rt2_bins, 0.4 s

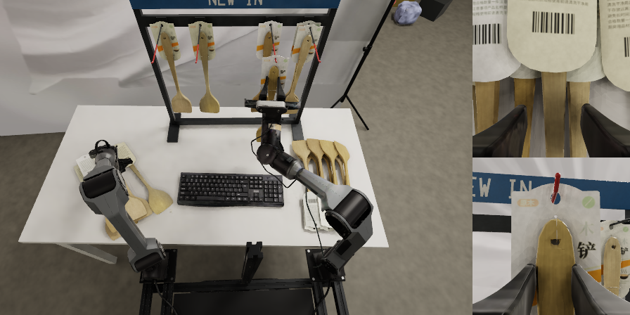R 444 -89 469, 92 -6 40, -7 -100 2, 27. L 346 541 48, 11 33 -94, 59 -78 -20, 45. Camera -146 24 1016, 51 0 -86, 0 -100 0

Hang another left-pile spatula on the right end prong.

0 128 128 128 128 128 128 255 128 128 128 128 128 128 141
